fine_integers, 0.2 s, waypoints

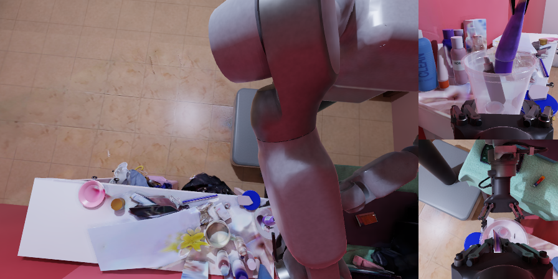R 483 -210 223, -7 14 -99, 89 45 0, 13. L 508 -213 73, 41 -84 -35, -90 -44 0, 81. Camera 359 -438 879, -16 -1 -99, -9 100 0
48302,-21020,22342,-15759,-25560,-1300,1278,50823,-21310,7349,18458,-11485,12866,8089

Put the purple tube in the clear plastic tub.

47887,-21217,22932,-15386,-24817,-1272,2358,50818,-21325,7380,18388,-11476,12881,6762
